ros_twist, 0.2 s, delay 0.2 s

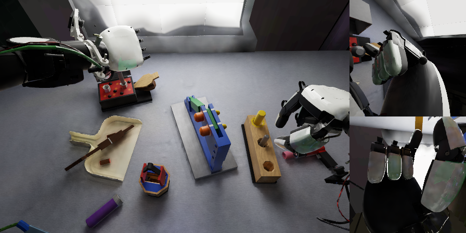R 388 -182 106, 23 84 -49, -96 27 0, 25, tips 47 97 69, 48 47 72, 23 73 8, 36 71 -7, 49 71 -22. L 598 191 116, 25 12 -96, 50 -86 2, 18, tips 28 -95 75, 28 -49 77, 18 -73 13, 35 -70 1, 50 -70 -13. Camera 166 30 500, 57 2 -82, -2 -100 -4

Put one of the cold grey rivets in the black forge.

right_twist: {linear: {x: 0.000, y: 0.000, z: 0.000}, angular: {x: 0.00, y: 0.00, z: 0.00}}
right_gripper: {position: 0.032}
right_thumb: {thumb_x: 0.000, thumb_y: 0.000, thumb_z: 0.000}
right_index: {index_x: 0.000, index_y: 0.000, index_z: 0.000}
right_middle: {middle_x: 0.000, middle_y: 0.000, middle_z: 0.000}
right_ring: {ring_x: 0.000, ring_y: 0.000, ring_z: 0.000}
right_little: {little_x: 0.000, little_y: 0.000, little_z: 0.000}
left_twist: {linear: {x: -0.002, y: -0.001, z: -0.014}, angular: {x: 0.00, y: 0.00, z: 0.00}}
left_gripper: {position: 0.000}
left_thumb: {thumb_x: 0.000, thumb_y: 0.000, thumb_z: 0.000}
left_index: {index_x: 0.000, index_y: 0.000, index_z: 0.000}
left_middle: {middle_x: 0.000, middle_y: 0.000, middle_z: 0.000}
left_ring: {ring_x: 0.000, ring_y: 0.000, ring_z: 0.000}
left_little: {little_x: 0.000, little_y: 0.000, little_z: 0.000}
